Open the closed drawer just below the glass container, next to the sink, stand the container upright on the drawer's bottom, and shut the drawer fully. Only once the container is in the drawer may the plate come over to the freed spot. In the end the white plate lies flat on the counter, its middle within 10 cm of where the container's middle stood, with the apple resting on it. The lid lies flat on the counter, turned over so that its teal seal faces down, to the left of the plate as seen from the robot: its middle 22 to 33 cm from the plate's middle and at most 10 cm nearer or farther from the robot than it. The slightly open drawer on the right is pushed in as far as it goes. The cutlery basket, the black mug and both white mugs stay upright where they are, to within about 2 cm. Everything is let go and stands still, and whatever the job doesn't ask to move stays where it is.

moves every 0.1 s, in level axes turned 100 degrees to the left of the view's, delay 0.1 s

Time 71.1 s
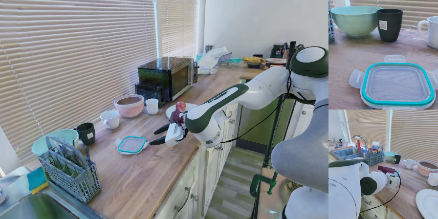C529 R514604392532548581593501463080e460526257

hold
R502511507
R504520513
R505522514
R508522518500501499500
R510520519
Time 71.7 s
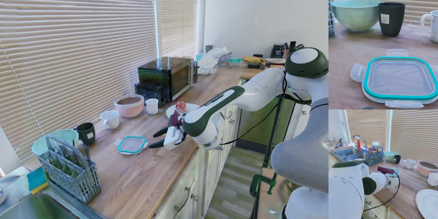C529 R513609394533550580593499463080e464528262

R511519519
R511517517
R511514516
R511510514
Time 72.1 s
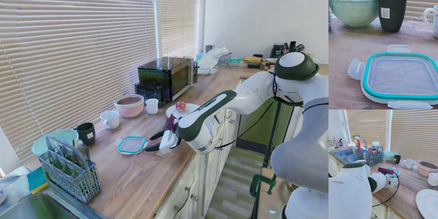C529 R514613398533550580592499462080e467531266

R510508513
R509508513
R509508512
R508508512
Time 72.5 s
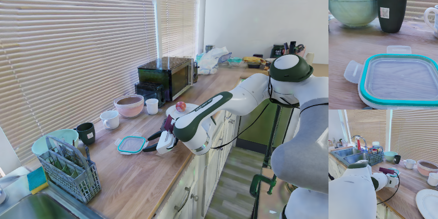C529 R516613401534550580593499462080e468533268

R507508510
R506508507
R505507505
R504507503
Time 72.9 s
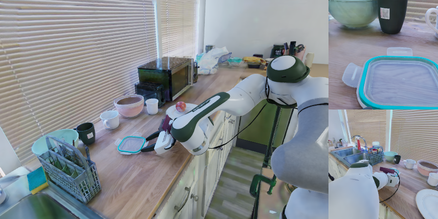C529 R517614403534550580593499462080e469534270

R504507503
R504507503
R504507503
R504507503
R503507503
R503507503
R502505502
R501503502
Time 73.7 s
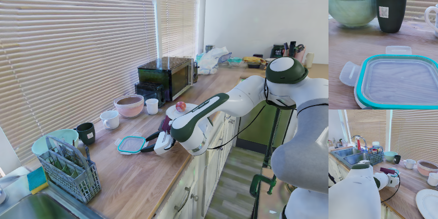C529 R518615403534549580592499462080e470535270

R501503501
R500502501
R500502501
R500502501
R500503501
R500502501
R500502501
R500502501
R500502501
R500502501
R500502501500500500495
R500502501500500500495
R500502500500500500490
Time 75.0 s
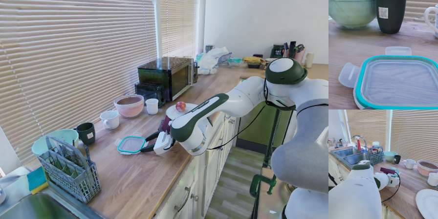C529 R518615404533549581592499462076e470536270

R501502499500500500490
R501502499500500500490
R501502498500500500490
R501502498500500500490
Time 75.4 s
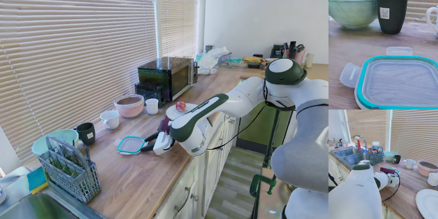C529 R517615404533549581593500462061e471536270

R502502497500500500490
R502502497500500500490
R502502497499500500490
R502502497499500501490
